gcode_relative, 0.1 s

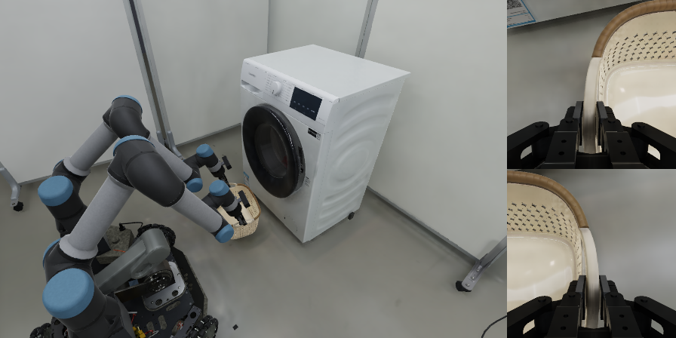R 667 -106 221, 36 -9 -93, -24 -97 0, 11. L 736 180 221, 36 -9 -93, -23 -97 0, 11. Camera 233 -835 1245, 44 64 -63, 83 -56 0

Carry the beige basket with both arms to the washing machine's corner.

T1 G91 G1 X-1.2 Y-25.3 Z2.9 A0.0 B0.0 C0.8 S0.0
T2 G91 G1 X-5.8 Y-24.5 Z2.2 A0.0 B0.0 C1.0 S0.0
